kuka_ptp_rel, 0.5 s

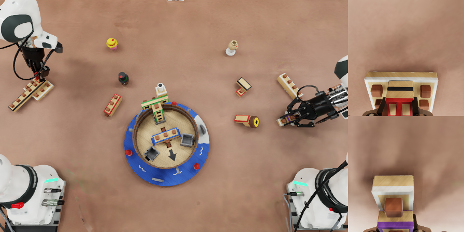R joints -52 17 34 -157 40 135 17, 268 -469 20, -23 67 -71, -95 -32 0, 31. L joints 12 24 -11 -123 27 121 19, 450 611 50, -39 29 -87, -59 -80 0, 31. Camera 0 1 849, 32 1 -95, 1 -100 0

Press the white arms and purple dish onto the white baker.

R: GRIP(0.0)
L: PTP_REL {A1 -0.02, A2 0.01, A3 0.01, A4 0.08, A5 -0.01, A6 -0.08, A7 0.14}
L: GRIP(55.0)
